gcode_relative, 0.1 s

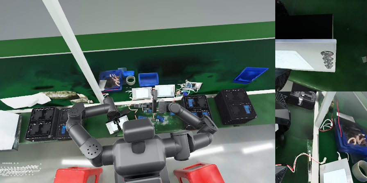R 399 -34 211, 39 66 -64, 21 -74 -64, 108. L 303 160 15, -17 -5 -98, -94 -29 18, 92. Camera -118 0 1409, 48 -3 -88, -10 -100 -2

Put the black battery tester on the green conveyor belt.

T1 G91 G1 X0.0 Y0.0 Z0.0 A0.0 B0.0 C0.0 S107.6
T2 G91 G1 X0.7 Y0.7 Z3.1 A-0.1 B-0.2 C0.0 S50.7
